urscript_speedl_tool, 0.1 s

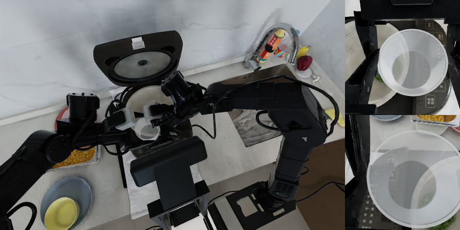R -75 492 161, -77 58 -25, -31 0 95, 95. L -77 460 159, 80 52 29, 31 5 -95, 77. Camera 759, 1 92 40, 100 -1 0

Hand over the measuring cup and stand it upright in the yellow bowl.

speedl(in_tool([-0.036, -0.005, -0.141, -0.17, 0.03, 0.10]), a=5) # right
rq_move(14) # right
speedl(in_tool([-0.015, 0.008, -0.033, 0.03, -0.02, -0.05]), a=5) # left
rq_move(67) # left
